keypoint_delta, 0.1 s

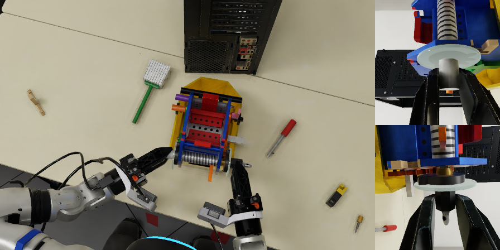R 99 774 174, -13 3 99, 5 -100 4, 20. L -40 774 207, 86 0 51, 1 100 0, 18. Camera 942, 0 95 32, 100 0 0

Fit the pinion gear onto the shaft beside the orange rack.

R497500499498481500496520498 L500500500500482500500518500
